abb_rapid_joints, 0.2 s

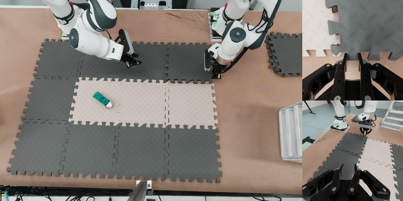R joints 26 8 16 -127 57 138 -111, 363 -43 214, -22 61 -76, 94 33 0, 42. L joints -16 6 -1 -161 8 169 68, 366 406 44, 6 2 -100, -100 5 -6, 25. Camera 872 45 1041, -32 -2 -95, -2 100 -1
T_ROB_R: MoveAbsJ [26.4,8.2,16.4,-127.5,57.4,138.5,-111.3], vmax, fine, tool0;
T_ROB_R: g_MoveTo 42.0;
T_ROB_L: MoveAbsJ [-16.0,5.6,-0.8,-160.9,8.0,169.4,68.1], vmax, fine, tool0;
T_ROB_L: g_MoveTo 25.0;

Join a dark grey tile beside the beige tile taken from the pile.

T_ROB_R: g_MoveTo 42.2;
T_ROB_L: MoveAbsJ [-17.3,6.4,1.1,-161.0,12.1,169.8,64.4], vmax, fine, tool0;
T_ROB_L: g_MoveTo 0.0;
